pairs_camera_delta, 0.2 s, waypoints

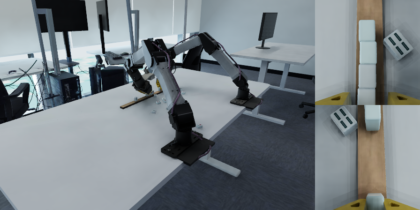R 18 -113 1402, -37 92 -11, -78 -25 58, 11. L -65 -74 1303, 36 57 74, 78 24 -57, 27. Camera 476, 0 -92 -39

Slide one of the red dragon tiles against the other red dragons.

R: position x=-19 y=-8 z=-30 rotation rx=+0.8 ry=-0.3 rz=+1.8 grip=-6 | L: position x=-19 y=-14 z=-32 rotation rx=+1.7 ry=-0.1 rz=+1.2 grip=+11
